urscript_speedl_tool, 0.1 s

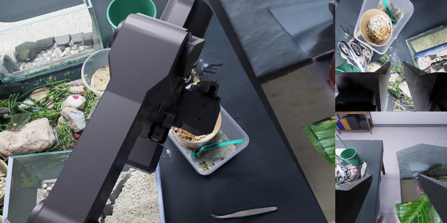R 286 437 388, -26 64 72, 94 0 34, 86. L -22 550 247, -6 99 15, -33 12 -94, 22. Camera 718, 0 91 43, 100 0 0

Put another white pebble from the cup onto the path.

speedl(in_tool([0.000, 0.000, 0.000, 0.00, 0.00, 0.00]), a=5) # right
rq_move(0) # right
speedl(in_tool([0.024, -0.023, 0.029, 0.02, 0.03, -0.39]), a=5) # left
rq_move(189) # left
